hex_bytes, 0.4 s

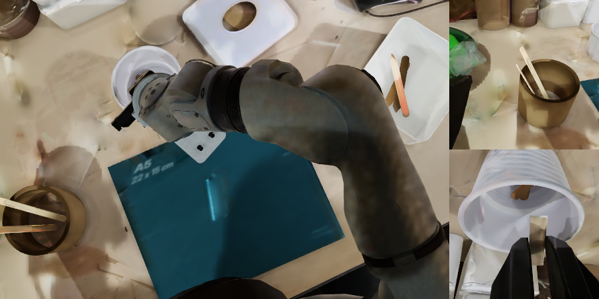R -146 754 155, -30 91 28, -69 0 -73, 9. L -320 674 -124, -9 25 96, 99 -3 11, 82. Camera 856, -7 99 11, 100 7 0

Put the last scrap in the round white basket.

8157BAAA68337AF8E8FFF800800800800800800000
